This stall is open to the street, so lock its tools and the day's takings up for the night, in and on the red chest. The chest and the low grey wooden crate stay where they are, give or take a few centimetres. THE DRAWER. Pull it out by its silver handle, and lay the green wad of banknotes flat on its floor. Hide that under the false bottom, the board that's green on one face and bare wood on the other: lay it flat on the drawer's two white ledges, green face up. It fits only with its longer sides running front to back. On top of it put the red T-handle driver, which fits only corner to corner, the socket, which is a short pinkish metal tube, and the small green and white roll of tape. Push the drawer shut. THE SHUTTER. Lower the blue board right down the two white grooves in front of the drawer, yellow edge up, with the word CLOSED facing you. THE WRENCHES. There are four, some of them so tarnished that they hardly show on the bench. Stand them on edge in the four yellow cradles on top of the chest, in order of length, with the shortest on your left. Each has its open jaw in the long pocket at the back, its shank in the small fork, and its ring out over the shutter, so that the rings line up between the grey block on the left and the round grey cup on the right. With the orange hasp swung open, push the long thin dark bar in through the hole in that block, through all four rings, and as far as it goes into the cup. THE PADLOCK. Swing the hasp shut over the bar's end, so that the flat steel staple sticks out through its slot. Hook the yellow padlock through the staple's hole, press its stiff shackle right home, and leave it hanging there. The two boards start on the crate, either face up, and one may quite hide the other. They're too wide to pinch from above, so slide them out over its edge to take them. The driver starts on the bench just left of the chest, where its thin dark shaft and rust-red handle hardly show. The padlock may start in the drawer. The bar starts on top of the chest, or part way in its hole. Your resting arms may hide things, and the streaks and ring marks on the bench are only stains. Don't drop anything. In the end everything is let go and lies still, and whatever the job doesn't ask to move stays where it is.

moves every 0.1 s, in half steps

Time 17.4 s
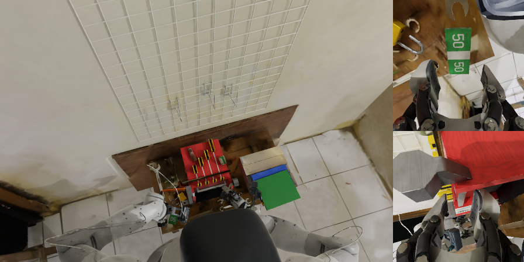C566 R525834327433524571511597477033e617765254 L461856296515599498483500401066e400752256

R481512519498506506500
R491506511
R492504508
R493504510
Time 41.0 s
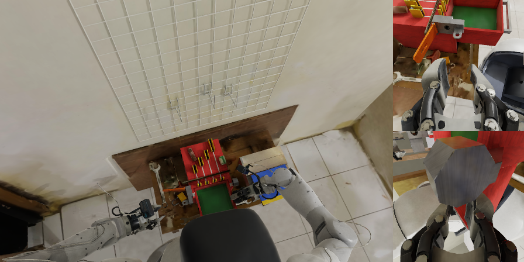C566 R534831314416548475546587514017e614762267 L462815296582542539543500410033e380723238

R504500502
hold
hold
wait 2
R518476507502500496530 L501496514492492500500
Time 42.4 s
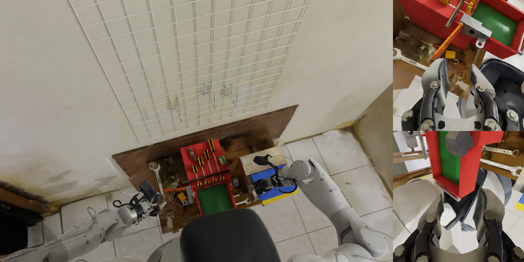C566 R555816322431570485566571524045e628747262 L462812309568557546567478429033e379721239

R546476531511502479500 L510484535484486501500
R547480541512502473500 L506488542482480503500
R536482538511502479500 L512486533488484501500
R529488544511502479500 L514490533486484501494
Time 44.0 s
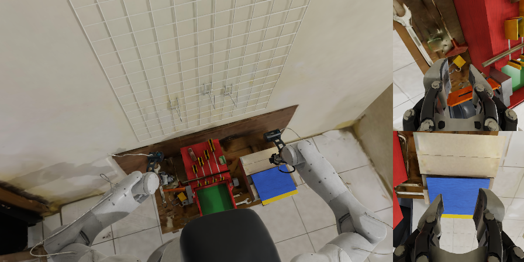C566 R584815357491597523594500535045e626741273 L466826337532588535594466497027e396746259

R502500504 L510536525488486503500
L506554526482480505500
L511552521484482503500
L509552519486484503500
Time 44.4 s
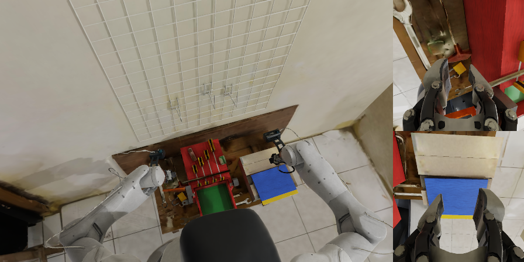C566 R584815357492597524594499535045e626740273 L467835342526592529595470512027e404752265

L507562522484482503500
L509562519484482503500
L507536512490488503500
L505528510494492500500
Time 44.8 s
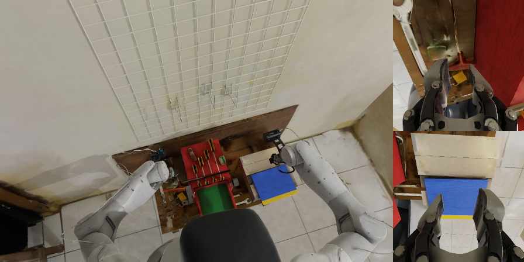C566 R584815357493597524594499535045e626740273 L467844345521595524593473524027e412756269

L507532510494492500500
L507532510492492500500
L507524510494494500500
L506520508496494500500
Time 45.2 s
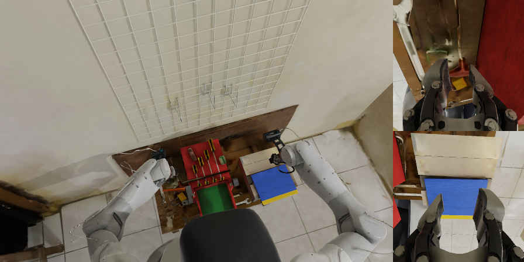C566 R584815357493597524594498535045e626740273 L467851346519596520592475531027e418758272

L506516504496496500500
L506514504496496500500
L506512506
L508512504498498500500
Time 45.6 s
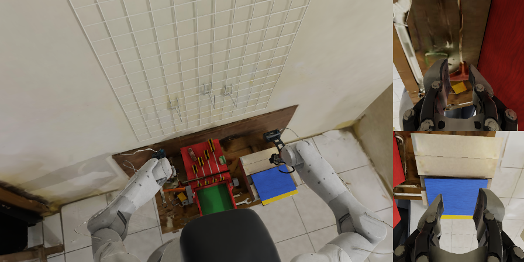C566 R584815357493597524594498535045e626740273 L468854347518597518591477534027e421758274

Re504490502 L506512506498496500500
Re504490502 L506508504
L506502504
L506498504
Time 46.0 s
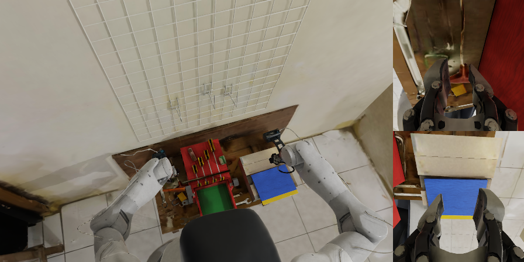C566 R584815357493597524594498535045e626739273 L468856347517597518591478536027e423759274

L506496504
L506496504
L506496504
L506498502
L506498502
L506498502
L506498502
L506498502
L506498502
L504498502
hold
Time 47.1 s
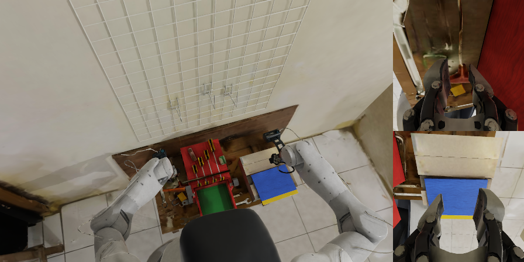C566 R584815357493597524594498535045e626739273 L468856347517597518591477536027e423759275

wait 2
L506528506
L513556511
L506546506498500502500
L498536502
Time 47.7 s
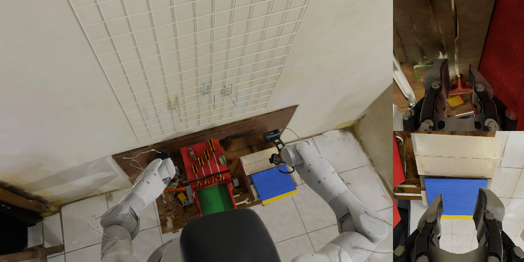C566 R584815357493597524594498535045e626739273 L471863349518597518591476535027e432760277

L500538508
L500528502498500502473
L496510498498500502473
L492504498500500502486
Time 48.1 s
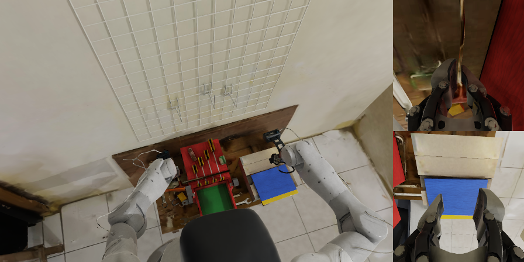C566 R584815357493597524594498535045e626739273 L471867350518597518591477535005e437760279

L496504496
L496502496
L496502496
L488478497
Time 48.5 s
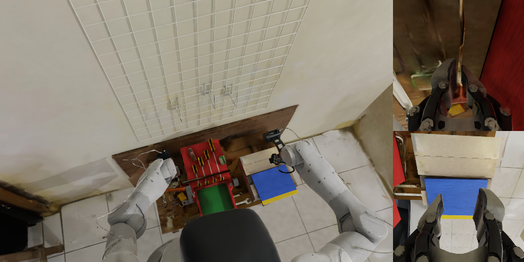C566 R584815357493597524594498535045e626739273 L471866350517597518591477535005e435759279

L480452497
L470422502506504502497
L462406502512506503497
L458396500516506505497
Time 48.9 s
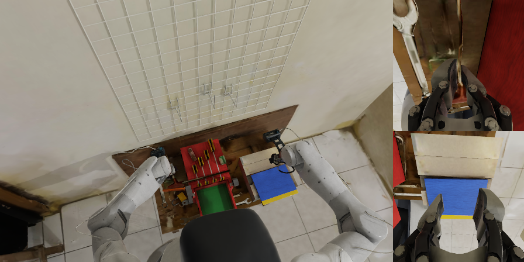C566 R584815357493597524594498535045e626739273 L465851350516596523592478532004e420757274

L458392498516506505497e415478457
L464390498516508503497e428474460
L470390498516508501497
L499400490516520499497
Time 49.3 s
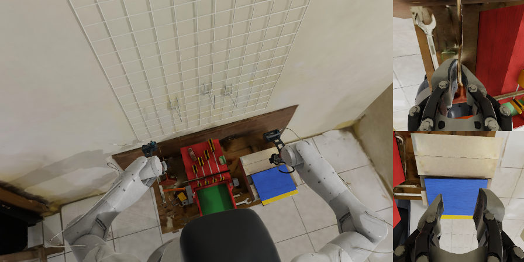C566 R584815357493597524594498535045e626739273 L459829350516593532594476524004e405751267

L529412484514532495497
L553418475512538491497
L554418471512536493497
L568428460510536491498
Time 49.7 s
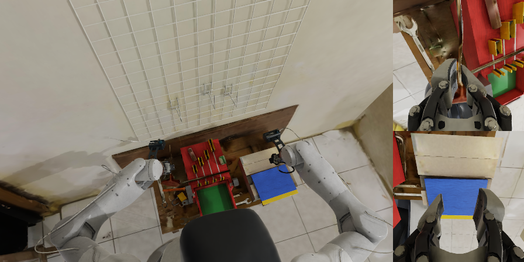C566 R584815357493597524594498535045e626739273 L469812344530589534595469497004e398746265

L579436455508534492497
L573460454504526494498e504508498
L564480458502518494497e512516497
L564490458500514494497
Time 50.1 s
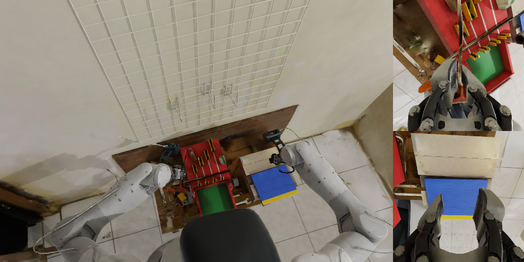C566 R584815357493597524594498535045e626739273 L483805336540587531592465481004e399746265

L540494472500510496497
L542504471498506498498
L550512465496506498497
L565516454496508496497
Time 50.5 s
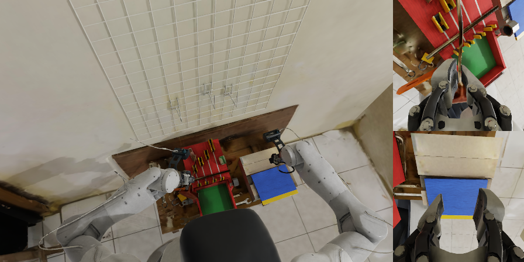C566 R584815357493597524594498535045e626739273 L493805330543586527590463476004e402749266

L540512470
L538518470496504500498
L546526467494504502498
L558532459492504502497
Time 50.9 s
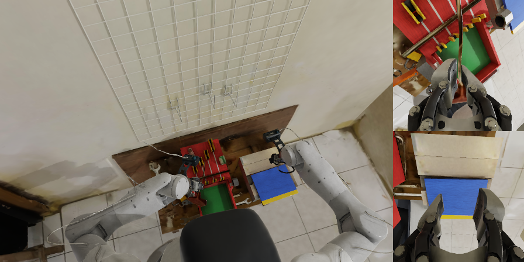C566 R584815357493597524594498535045e626739273 L503809323544587524589462475004e407753268

L537522474e530526500
L535526476496504504498e532526498
L542534471494504504497
L550538463492506504498
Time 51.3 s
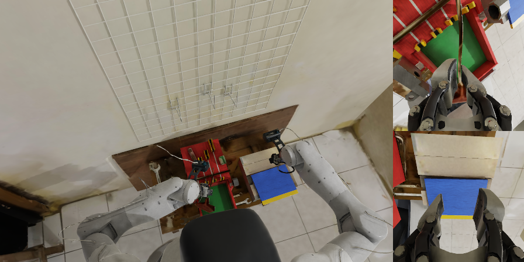C566 R584815357493597524594498535045e626739273 L511814318542588520589463474004e414757269

L532530472494504504497
L527526480496504506498
L523524485496506508497
L523520485496508508498
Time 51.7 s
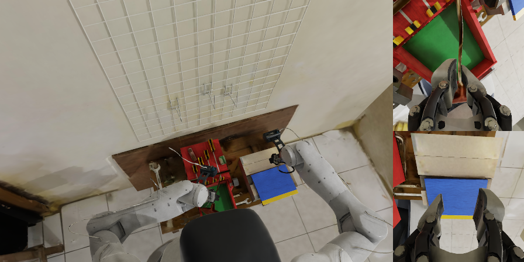C566 R584815357493597524594498535045e626739273 L517819314540590516589465472004e420759271

L517516489498506506497e526512500
L514514491498504504498e524514495
L513514489498502502497
L510512493498502504498
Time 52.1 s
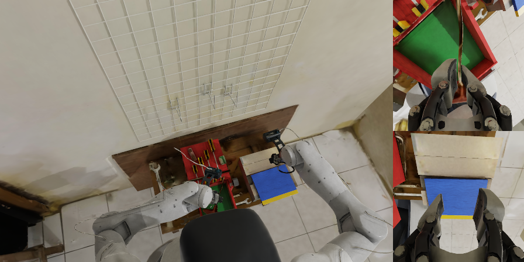C566 R584815357493597524594498535045e626739273 L520821312538591514589468469004e424761271

L510512491
L508510496498504504498
L508510496
L504506498e510508495
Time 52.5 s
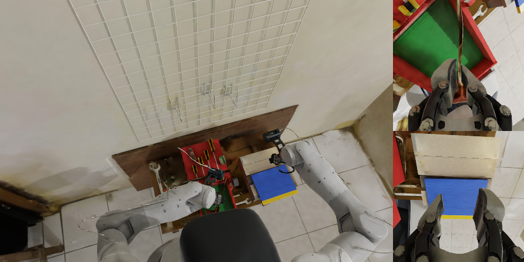C566 R584815357493597524594498535045e626739273 L522823311536592512589469467004e427762273

L500504498e506508492
hold
hold
hold
L498516496487502511498
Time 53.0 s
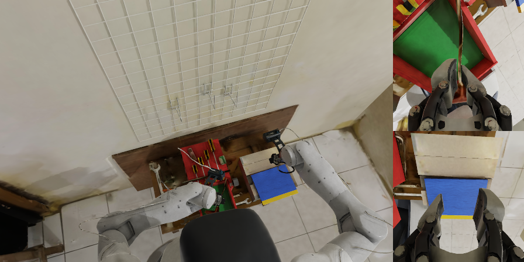C566 R584815357493597524594498535045e626739273 L522824310535593510590470468004e428762273

L496528492475504520498
L496530498473504522498
L494532498473504524498
L496534502483502515498
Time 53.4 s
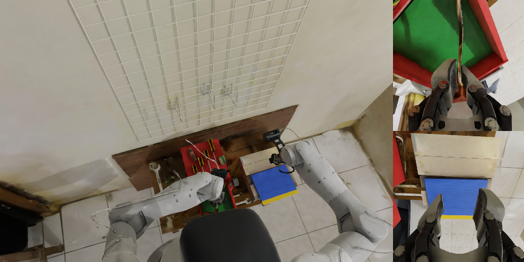C566 R584815357493597524594498535045e626739273 L521829309522597493592477470004e437760279

L498534504492502506498
L496528506
L502518508
L502518508504498500498
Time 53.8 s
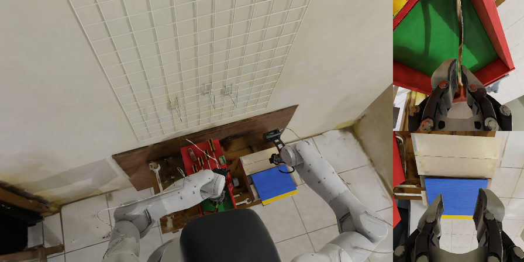C566 R584815357493597524594498535045e626739273 L521834311520598490593478469004e441760280

L502522506510498497498e492502496
L498526498510500495497e488504493
L496524496510502497497
L498520498508500498497
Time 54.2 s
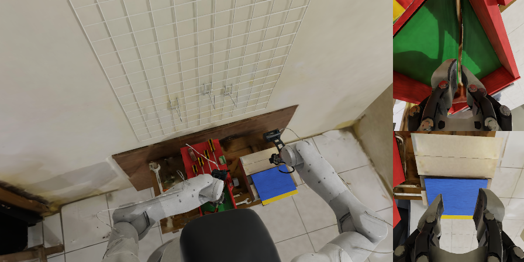C566 R584815357493597524594498535045e626739273 L522839311522597497592478469004e439761279

L498512498
L498510498504500500497
L496512500506500498497
L498516498506500498497
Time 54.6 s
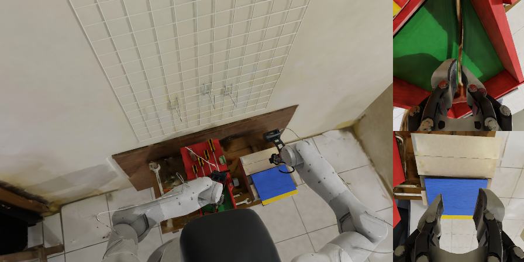C566 R584815357493597524594498535045e626739273 L522841311524597500592478468004e439762277

L498514498506502498497
L498508498504500500517
L498504498502500500517
L498502498500500500513
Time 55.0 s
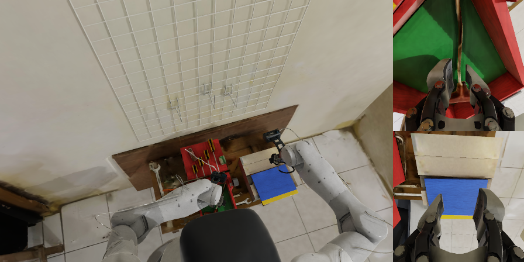C566 R584815357493597524594498535045e626739273 L522842311524597502592478467018e438763276

hold
hold
L496502500
L496502500
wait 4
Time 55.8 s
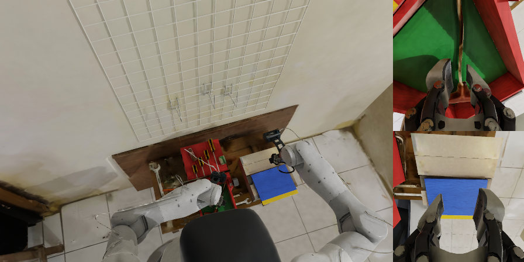C566 R584815357493597524594498535045e626739273 L522843311524597502592478467020e438762276

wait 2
L500470500
L500440500
L504444504
L499444510504496498522
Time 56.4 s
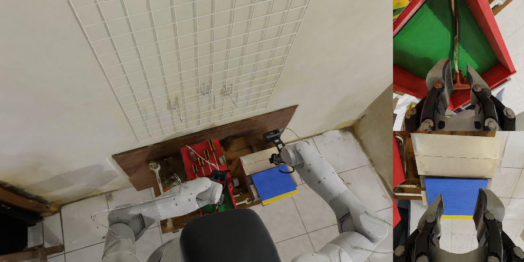C566 R584815357493597524594498535045e626739273 L521834311524597502592478468024e435760278

L491436515504492500522
L495448514504494500513
R470502500 L487460525506488500500e488500497
R440502500 L474466536508480500500e483504489
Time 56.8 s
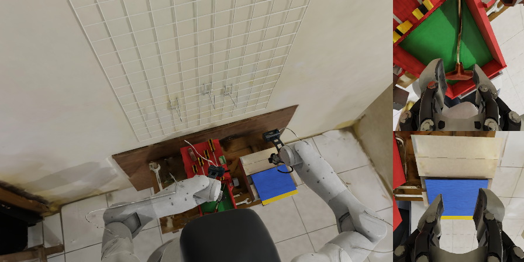C566 R581815357493597524594498534045e625740274 L519824314524597507594479474041e432759279

R418502499 L470462542508474498500
R448502499 L483476525504484498500
R450502499 L482480529504486500500
R440502500 L474478542506480500500
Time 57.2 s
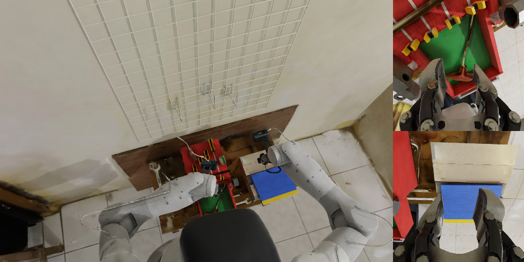C566 R569816357493597524594498534045e621742278 L514820321523596513597479486041e429758278

R420502499 L467472554506474500500
R450502499 L480480535504484500500
R452502499 L480484537504484500500
R440502500 L471486548504478502500e519526475
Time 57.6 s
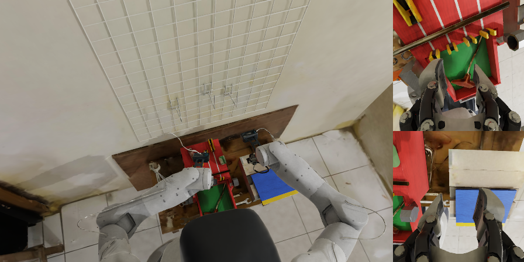C566 R558816357493597524594498534045e615744283 L508816330519596520598481498041e428759277

R420502499498498500500 L471486554504474500500
R452502499 L486492531502484498500
R454502501 L484498533500482498500
R442504501 L475500548502478500500
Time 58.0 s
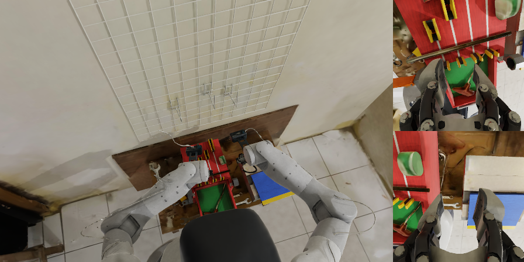C566 R549816357493597523594498534045e609746287 L504815337517596524598481509041e432762274

R420502499 L470500560504474500500
R452502499 L482500535502482500500
R454502499e469492522 L484504531502482500500
R446502501e461492526 L478508541504480502500
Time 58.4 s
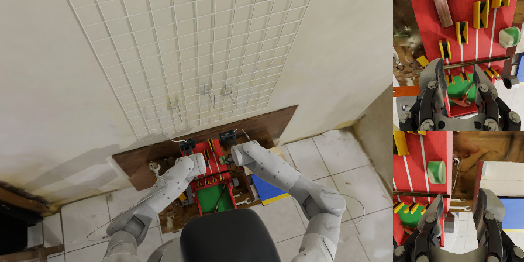C566 R535817357493597523594499534045e601747292 L499815348511595530595481524041e437765272

R436500500498496500500 L475510546504480502500
R452502501 L482508535504484500500
R476502501 L486510529504484502500
R492500500 L487510525504486502500
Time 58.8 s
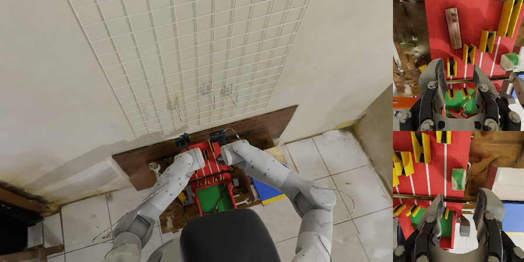C566 R527817357492597522593499536045e595746295 L494817355506594535592482534041e442766272

L491510519502488500500
L489508517502490500500
L495506512502492500500e533510486
Re502488506 L495506510502492502500e539512482
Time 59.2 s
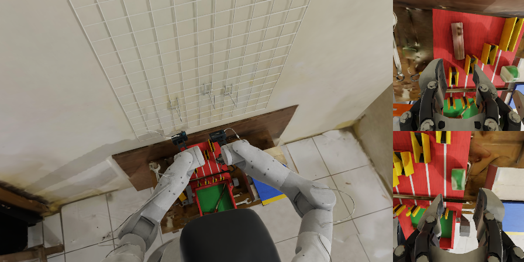C566 R527817357492597522593500536045e595746295 L492818359502593538590482539041e446767270

Re502486506 L500508506500492498500
L496508508502494500500
L495506512502494500500
L498504506e527504490
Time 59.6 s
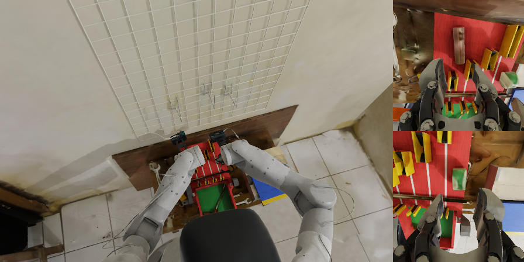C566 R526817357492597522593499536045e595745296 L491819361500592539589482542041e450768269

Le523504491
L508502496
L504502498
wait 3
R500520504500502500500 L502518506
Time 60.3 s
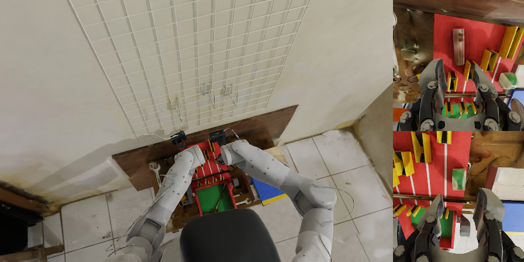C566 R527817357492597522593499536045e595745296 L491819361501592539589481543041e452768268

R498536508 L503534512
R494542504500502498500 L503536512
R492534502 L503528512e534498498
R494522500 L500518508e532498496
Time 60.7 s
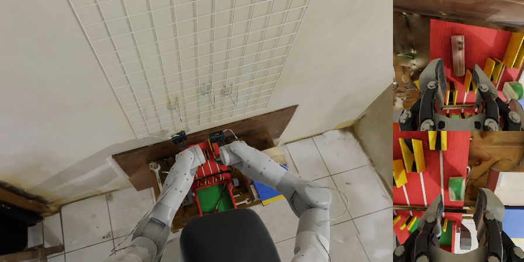C566 R527824359494597523594498534045e592747296 L491825364501592539589482542041e457768268

R496518500 L502518504
R496518502 L498516504
R496518500 L502514506
R496516500 L502510508
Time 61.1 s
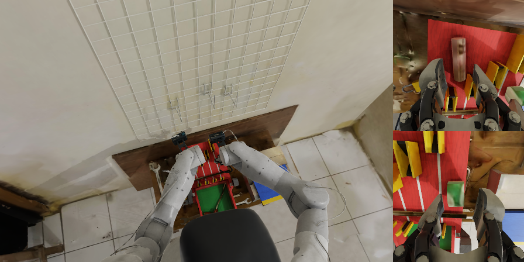C566 R527827360494597523594498533045e591749296 L491829365501592538588482543041e460767268

R494516500 L502512506
R494516500500500500500 L500512506
R496512498 L502508504
R496506498500500500460 L500500502500500500460
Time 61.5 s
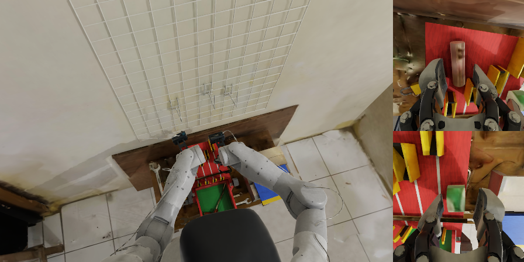C566 R526829360494597523594498533045e590750295 L492831366501592539588481543041e461767269

R496502498500500500460 L500500500500500500460
R496500498500500500467 L500500500500500500473
R498500498500498500477 L500500500500500500478
R496502498500498500477 L500500500500500500478
